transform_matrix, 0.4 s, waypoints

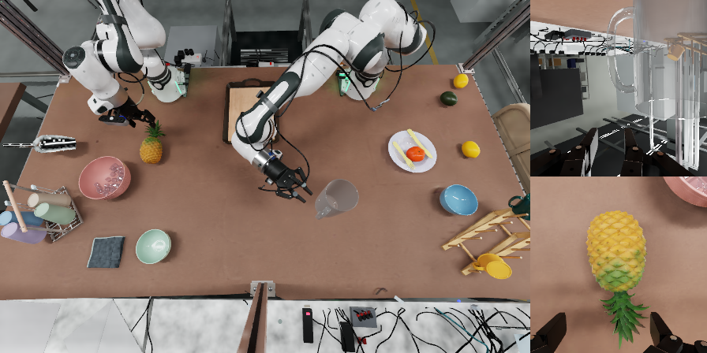R 309 -527 146, 3 2 -100, -8 -100 -2, 89. L 653 160 225, 68 73 -1, -73 68 7, 32. Camera 824 28 930, -33 -2 -94, 0 100 -2
right matrix: 0.997 -0.076 0.032 0.309 -0.077 -0.997 0.017 -0.527 0.030 -0.019 -0.999 0.146; gripper: 0.089
left matrix: -0.055 -0.730 0.681 0.653 0.039 0.680 0.732 0.160 -0.998 0.067 -0.009 0.225; gripper: 0.032

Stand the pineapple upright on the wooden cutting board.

right matrix: 0.994 -0.086 0.067 0.305 -0.086 -0.996 -0.005 -0.530 0.068 -0.001 -0.998 0.148; gripper: 0.090
left matrix: -0.057 -0.732 0.679 0.650 0.045 0.677 0.735 0.160 -0.997 0.072 -0.006 0.226
